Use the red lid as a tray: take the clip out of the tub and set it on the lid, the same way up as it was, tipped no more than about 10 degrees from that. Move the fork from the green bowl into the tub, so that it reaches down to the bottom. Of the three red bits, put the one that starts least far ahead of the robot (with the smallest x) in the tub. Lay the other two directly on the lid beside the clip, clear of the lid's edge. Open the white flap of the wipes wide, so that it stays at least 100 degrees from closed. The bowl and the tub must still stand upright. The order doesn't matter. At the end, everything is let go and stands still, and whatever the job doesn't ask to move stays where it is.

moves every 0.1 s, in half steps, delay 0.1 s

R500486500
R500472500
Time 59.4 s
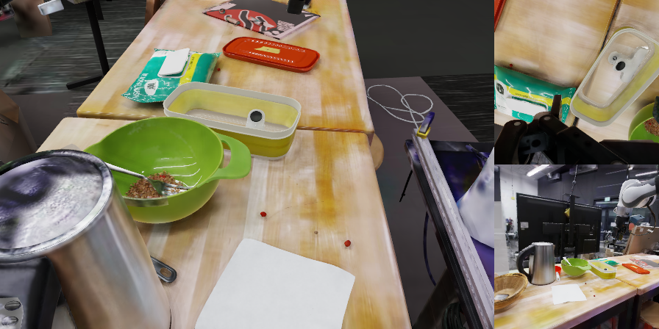C540 R513551406479597515513518402088e646490382

R497470497500486497500
R495472494499472493500
R491488486501458489462
R485502482498450486462
R478522477498446486466
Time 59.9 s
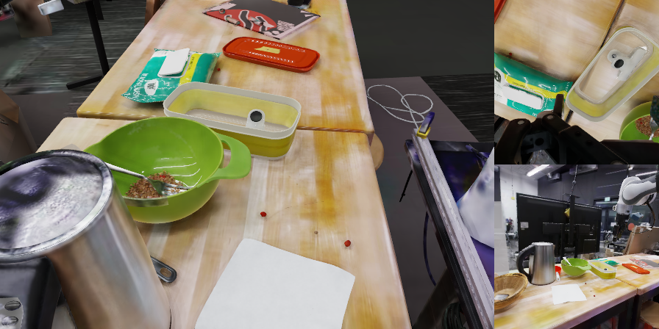C540 R512548405478597514525519405080e646489383

R472536474497446484475
R470542473497446484484
R470542473497446487492
R471540478497444487500
R470538480495444488500
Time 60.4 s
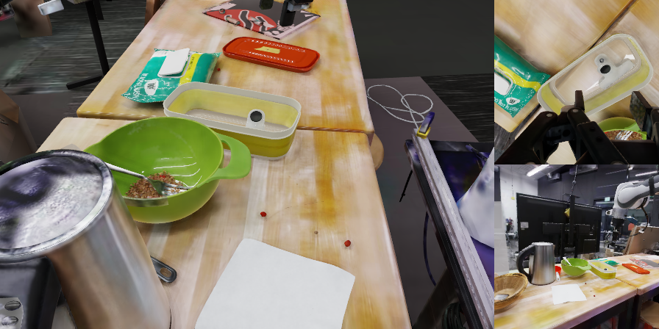C540 R508555401484598508556516419050e639488386

R470540483497444490500
R471544485497444490500
R471548485497444490500
R474552485495442491500
R474556488495442491500
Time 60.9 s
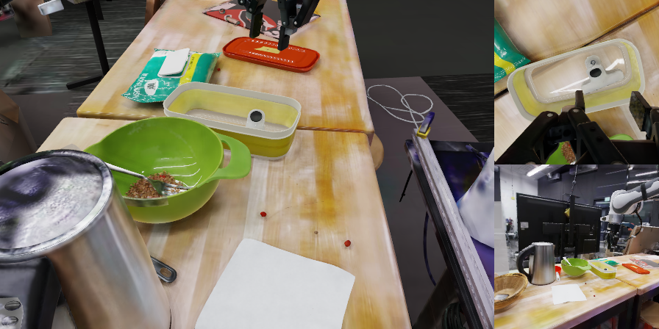C540 R506565399491599504581510443050e632486388

R475558489496444493500
R478558490496448493500
R481554490496454493500
R485548492496460495500
R486532493496472498500
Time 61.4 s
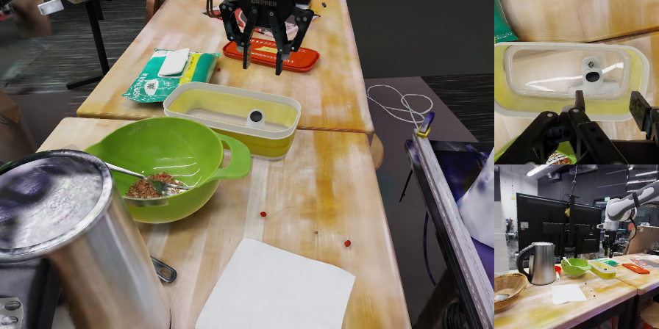C540 R504576397497600502596503471050e624486389

R488524495494476500500
R490520495496480501500
R492518494496480501500
R492520494496482501500
R492522494496482501500
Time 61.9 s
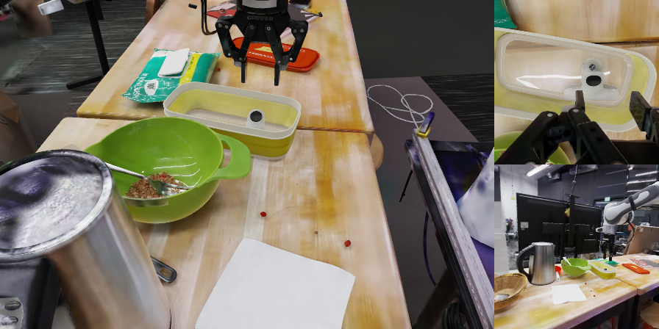C540 R504580397500600502599500485050e620486389

R492524494496484501500
R493522495494486502500
R495516494494490502500
R495508494494492502500
R495504494495496504500
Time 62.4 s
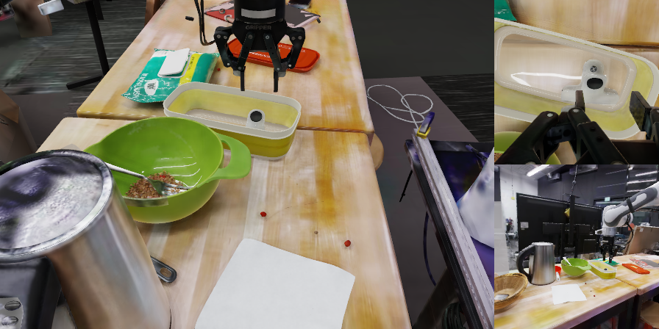C540 R503583397502600502600499492050e618486389

R495502494495496504500
R495502494495498504500
R495502494495498504500
R495502494495498504500
R495502494495498504500
R495502494495498504500
R496502495495498504500
R499502496
hold
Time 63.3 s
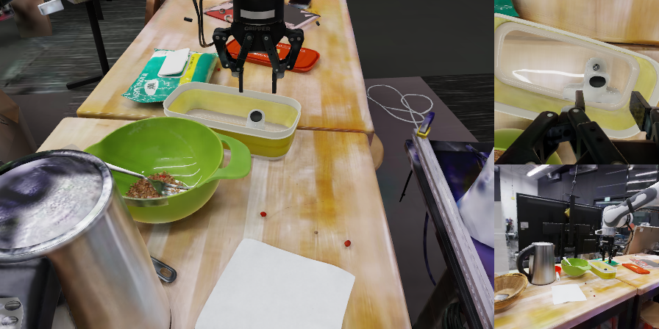C540 R503584397501600501600499494050e618486389

hold
hold
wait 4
R502512499500510500500
R500528500500520500500
R500548500500524500500
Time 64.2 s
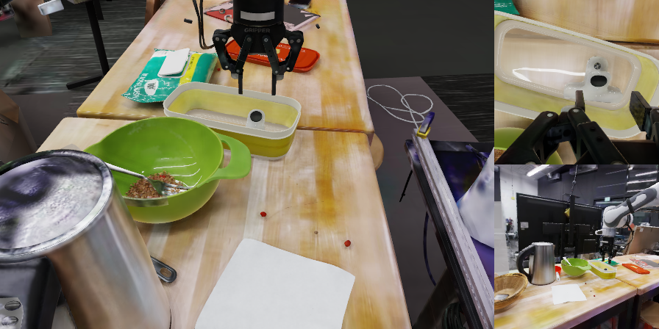C540 R502585397500600500600500494050e618486389

R498560501500524500500
R497550503502518499500
R495548504502514499500
R494544505502510499500
R494540505502508499500
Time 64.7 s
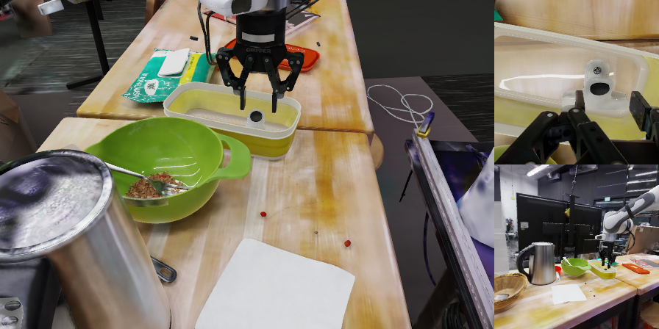C540 R503593396499600499599501485050e616486389

R494532505503506497500
R494528505503506497500
R494524505503506497500
R494524505502506499500
R494526505502506499500
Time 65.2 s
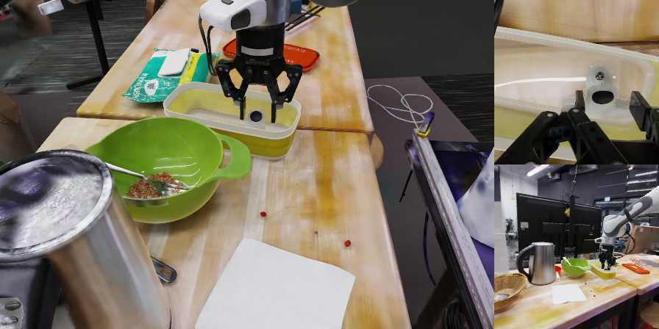C540 R503598396499600499599500484050e614486388

R494526505502506499500
R495526504502506499500
R495520504
R495514504
R494508505503504497460
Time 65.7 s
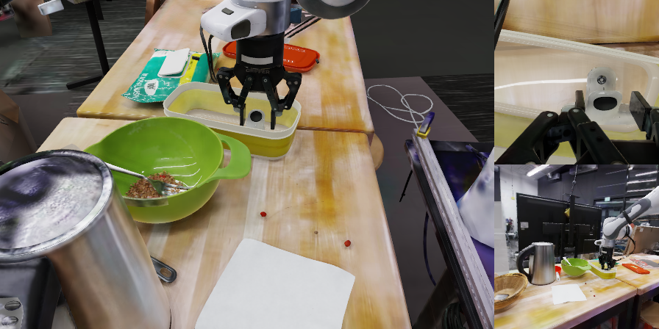C540 R503601396499600499599501484050e612486388

R494506505503504497460
R494506505502504499460
R494504505502504499463
R494504505502504499467
R494504505502504499467
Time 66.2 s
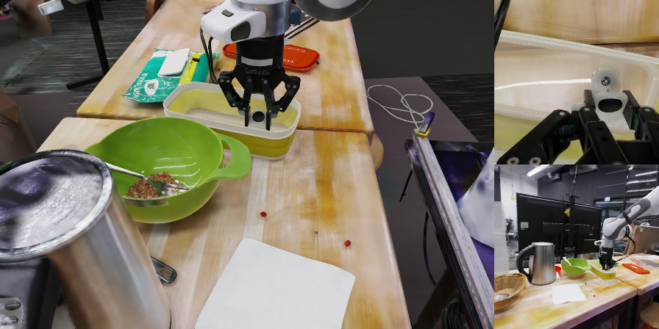C540 R503602396499600499599500484033e612486388

R494504505502504499467
R494504505
R494504505
R494504505
R495504504
R495504504
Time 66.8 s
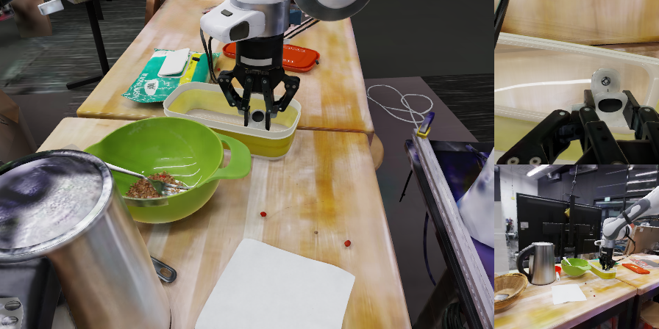C540 R503602396499600499598500482033e612486388

R498504501
hold
hold
hold
hold
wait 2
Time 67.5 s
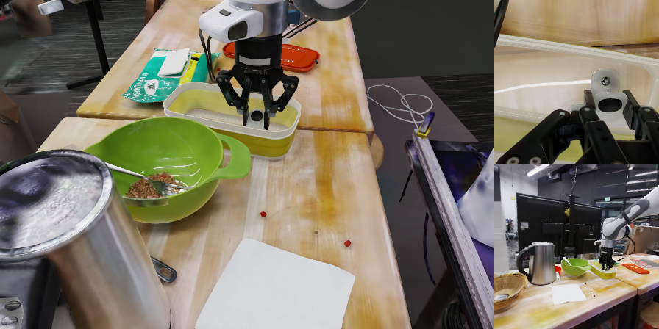C540 R502602397499600499598501482033e611486388

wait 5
R501484502
R503466503
R502430506
R505398509
R508362525502506499490
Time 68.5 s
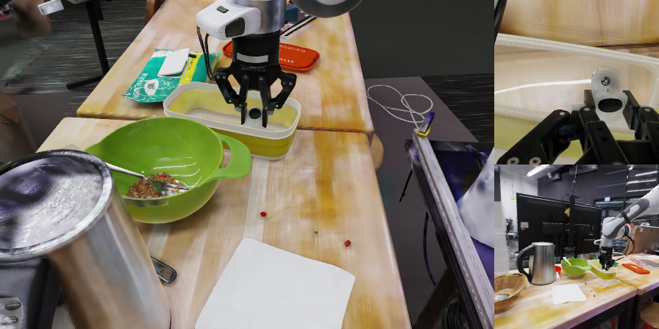C540 R501599397500600500598500481033e611486388

R515338540502512499490
R522356563502514499490
R524384582503516500490
R528414592502514499490
R528444573503510497490
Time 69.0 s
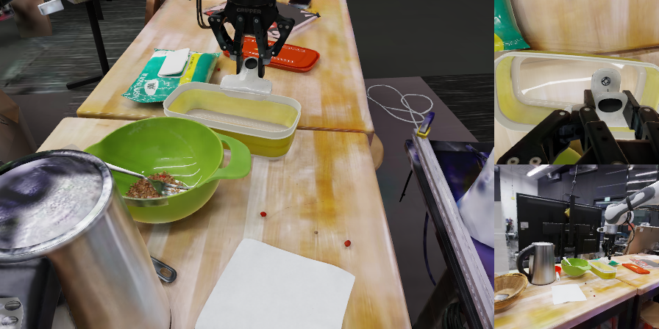C540 R500580404499600499597501475033e616486389

R525462576503508497490
R523474580503506497490
R523480593502506496490
R522482578
R518488584502502496490
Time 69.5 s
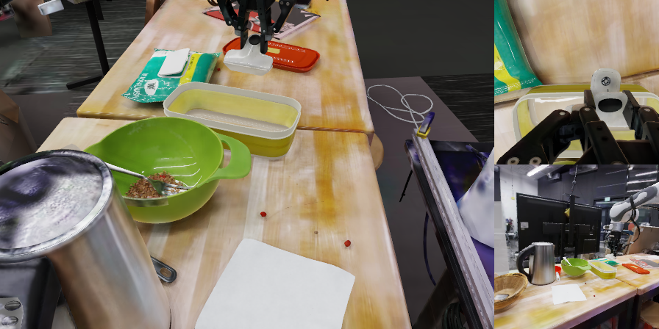C540 R501576420498600499594501465033e616486390

R517494585
R516498594502502496490
R513496578
R510496580502500499490
R509498582500500500490
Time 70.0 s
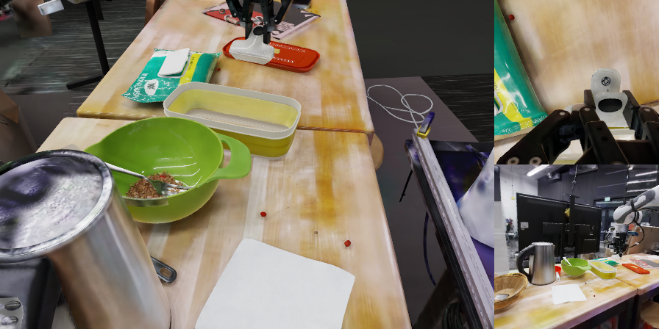C540 R503578435500600500592500460033e612486392

R506500591500502500490
R504496576
R499498577498502504490
R496500579498502504490
R498502588498504504490
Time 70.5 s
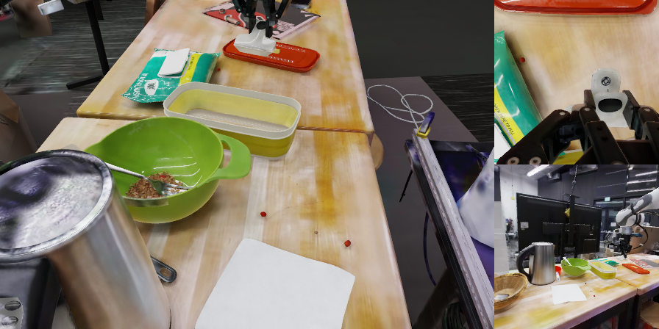C540 R505581449502600501590498456033e607487393

R498498572
R496500576498500504490
R496500579498500504490
R495502590498500504490
R496498576
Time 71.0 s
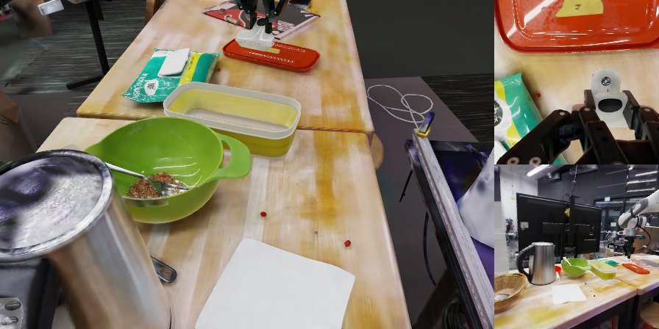C540 R506585463502600500588498452033e599489395

R495502578501500504490
R495504580501502504490
R495508588501502504490
R497502571
R496506566500502503490
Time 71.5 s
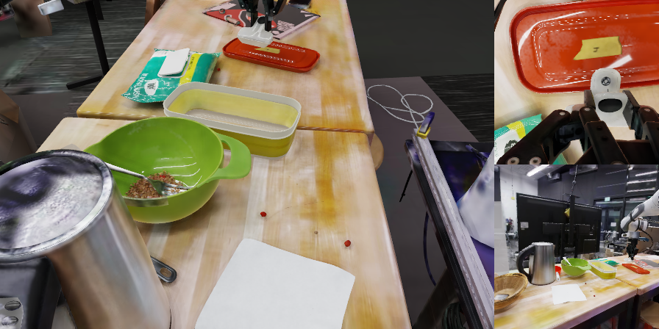C540 R506589478502600500585498448033e591493399

R492508559500502503490
R492508556500502506490
R495504546501502504490
R496504535
R494502524501500504490
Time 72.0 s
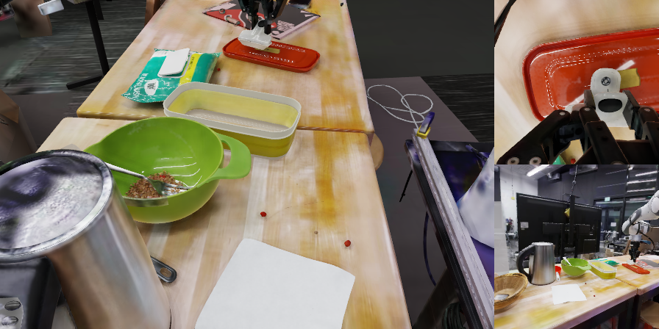C540 R507595488502600500583498444033e584497403

R492500515
R493498511500500506490
R494496508
R495494507
R495498504
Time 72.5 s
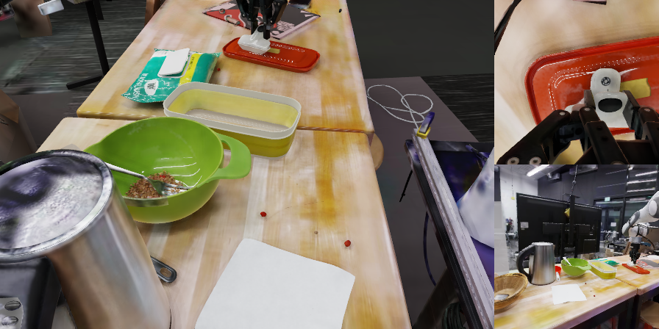C540 R506599490502600500581498442033e581499404

R495504504
R497504503
R497504503
R498504501500496503522
R498504501500496503522
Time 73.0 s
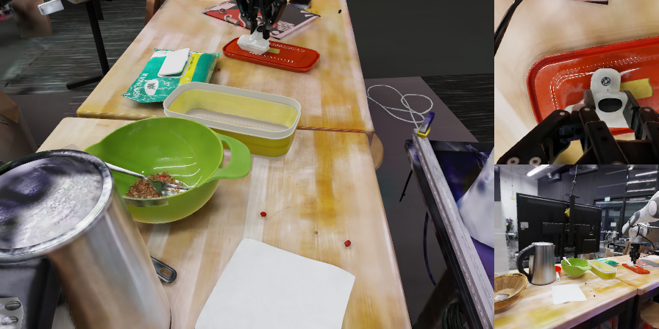C540 R506599490501600500581499441033e581499404

R498504501500496503522
R498498501500494503514
R497488500501494504506
R499480498500496506500
R499478498500496506500
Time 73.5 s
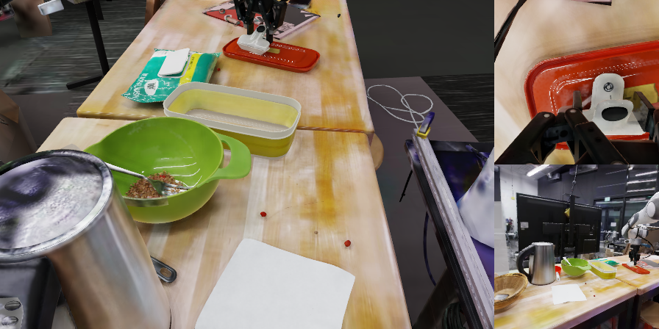C540 R506602491503600500581498442054e580500404

R500478497500496506500
R500478497500496506500
R500480497500496506500
R500480497500496506500
R500480497498496504500
R500480494
R500480494
R500480494
R500480494
R500480494
R502480496
R502480496
R503484495
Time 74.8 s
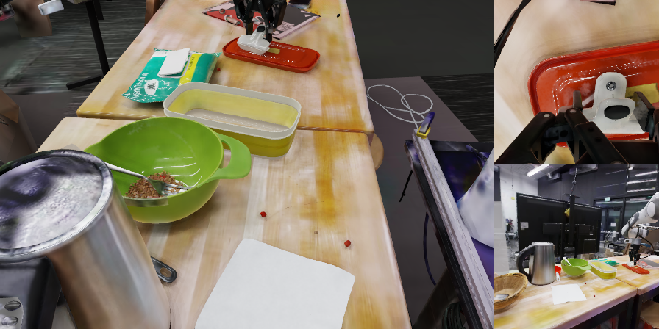C540 R506601491501600500582499443054e580500404

R503488495
R505492493
R505494493
R506494495
R505494493
R505494493
R505494493
R505494493
R505494493
R505494493
R506494495
R506496495
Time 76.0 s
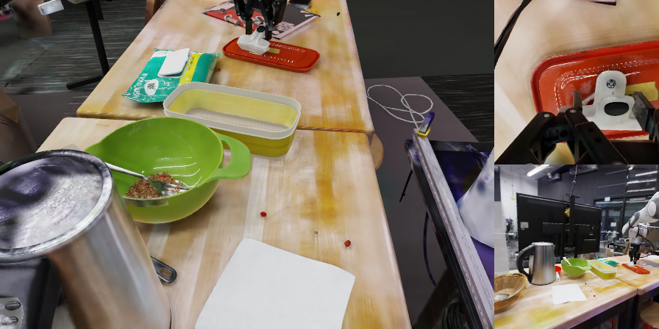C540 R505600491500600500582500443054e581499404

R506498495
R505500493
R505502493
R505502493
R503502495
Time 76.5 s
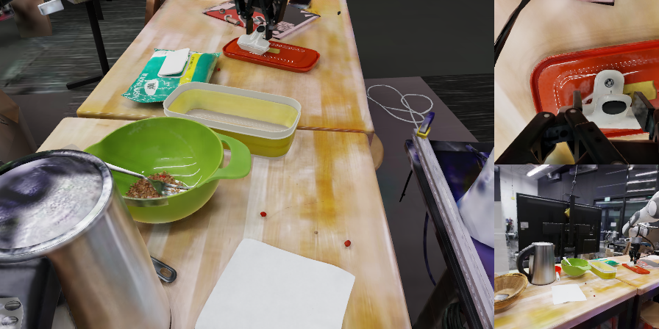C540 R506599491500600500582500443054e581499404

R503500497
hold
R502482499
R502466499
R500454497501504502500
R497448497500508503500
R489454491498524507460
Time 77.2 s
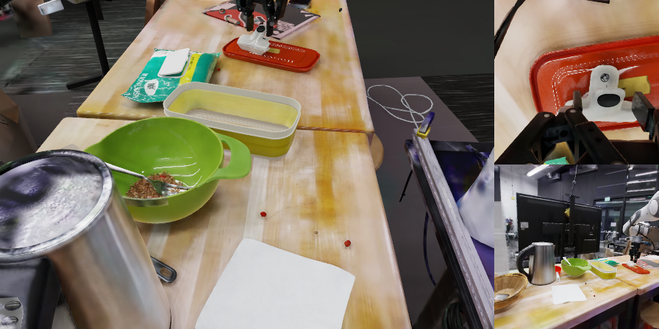C540 R506596490499600498582500443054e583498404

R483462483498538510460
R470470468495548512460
R461476454493552514460
R451482436492554515468
R444484427493554516477
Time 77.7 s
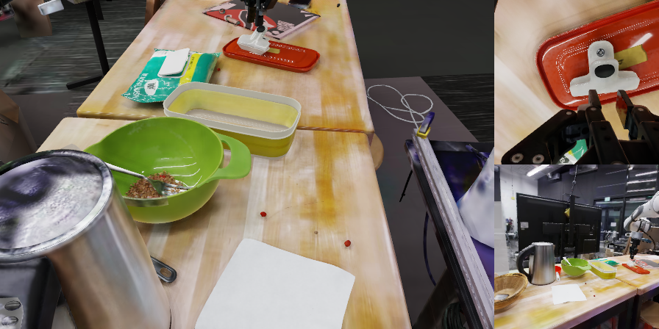C540 R502589485491600495568503427019e587495402

R455490444498542513486
R452492443499538511495
R450494440499538514500
R447494440499538514500
R440494433499540514500
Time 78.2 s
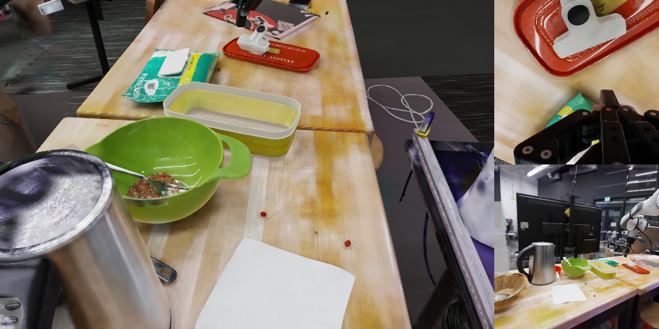C540 R493586474483598494549503413000e590493399

R438494429497544515500
R453496448499534511500
R455496447499538514500
R453496448497544515500
R462498458499538514500
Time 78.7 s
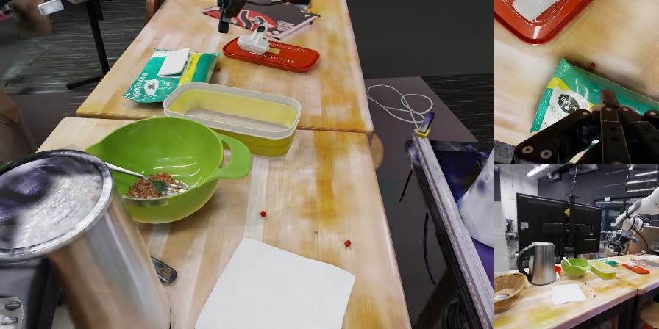C540 R484585462476597495529503404000e593491396

R463496456498536513500
R464496460498534513500
R465496462498534513500
R469498466499528511500
R473498471499524511500
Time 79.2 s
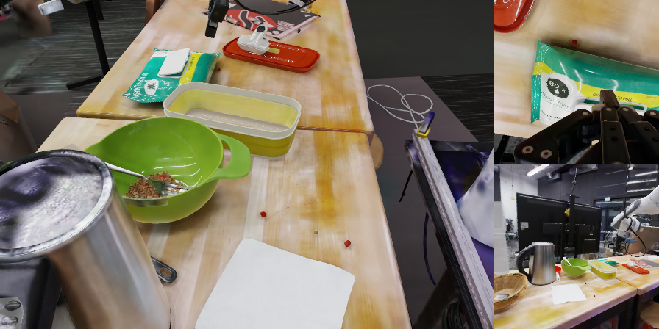C540 R478584454469595498510501401000e595490394

R476498478501522510500
R479498481501520510500
R480498483501518507500
R483498483501518507500
R481498484501516507500
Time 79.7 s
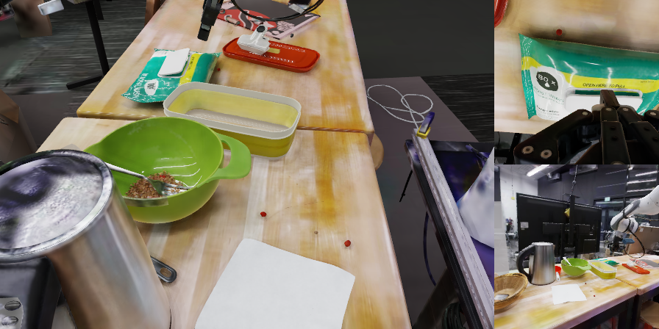C540 R474583450466594499500499400000e596490393

R483498486501516507500
R487500490502512506500
R489500493504508505500
R492500496503506503500
R493500498503506503500
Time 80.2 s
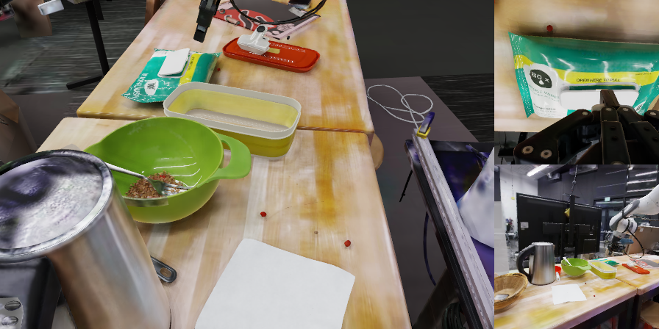C540 R473583448464593500496498400000e596490392

R494500500503506503500
R494500500503506503500
R494500500504506502500
R494500500504506502500
R494500500504506502500
R494500500504504502500
R494500500504504502500
R494500500505504503500
R494500500505504503500
R493520498504504502500
R493538498504504502500
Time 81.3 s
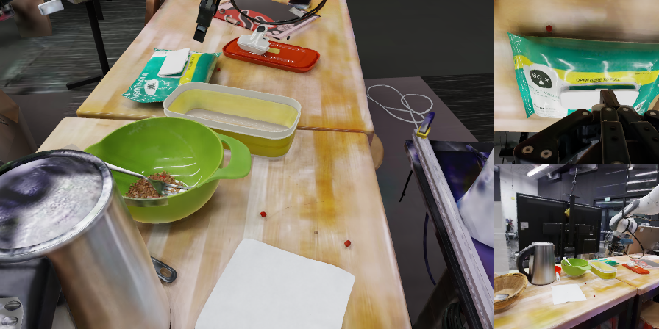C540 R473583448464593500495498400000e596490392

R490554498504504502500
R487566500505504503500
R484566503505504503500
R482562507505502503500
R479552510505500503500
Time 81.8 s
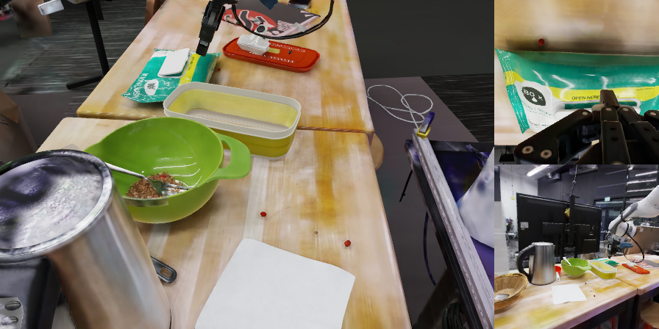C540 R474591447464593500493497400000e594490392

R478544511507500502500
R472530513507500502500
R466518513507500502500
R460508515505500503500
R456498516505500503500
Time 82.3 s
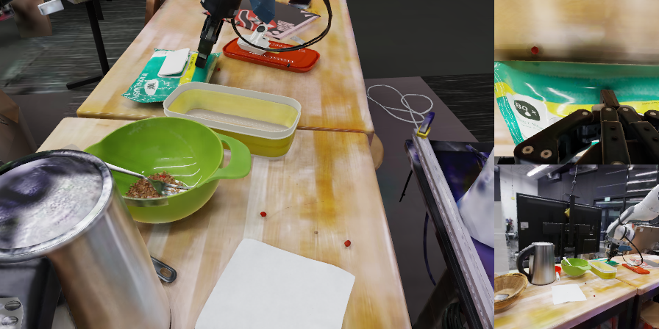C540 R472597446464593500493497400000e591492392

R453492519507502502500
R456488519506502500500
R452486517
R448484515
R439488515
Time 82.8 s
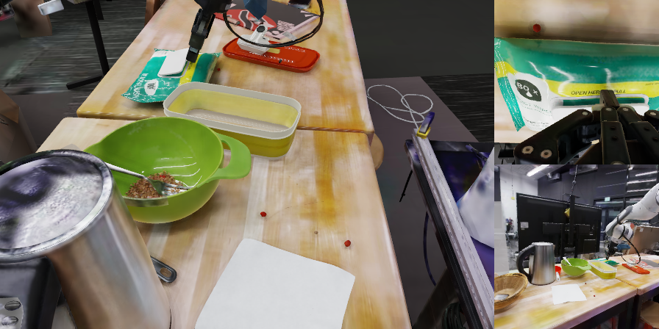C540 R467593447462592501494498400000e588493392

R431494514
R428502514
R429510515
R435514516
R449516514
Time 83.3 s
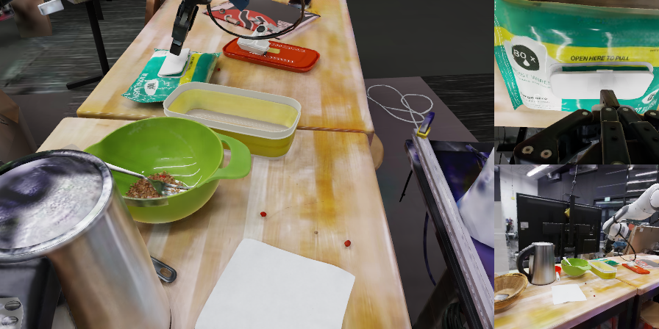C540 R459590447462592501494499400000e583495391

R455516515
R459516511
R461514509
R461514509
R461516509
